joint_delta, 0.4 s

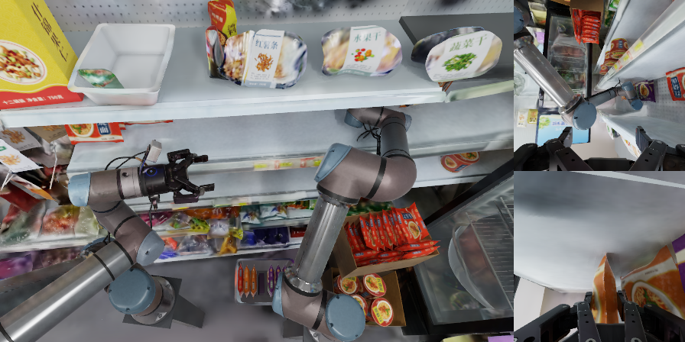R joints 75 -45 66 -164 -138 29, 822 -598 1269, 33 -86 -39, 93 36 0, 38. L joints 57 -129 144 -185 -124 6, 280 102 1415, 37 -92 -14, 93 38 0, 87. Camera -89 -44 2042, 52 4 -85, 11 -99 3

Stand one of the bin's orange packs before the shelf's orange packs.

R500501499501500500514 L500500500500500500501
